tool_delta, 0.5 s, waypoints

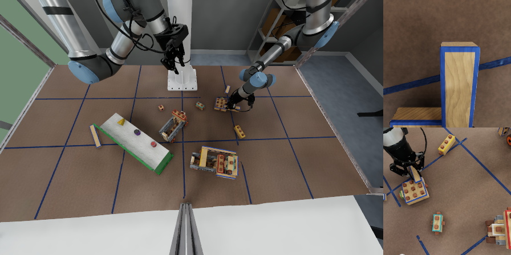R -41 414 519, 35 93 -5, -52 15 -84, 54. L 314 745 533, -25 96 8, -22 2 -98, 31. Camera 809, 4 91 42, 100 -5 0

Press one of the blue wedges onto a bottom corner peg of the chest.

R500500500500500500501 L502500506500500500469
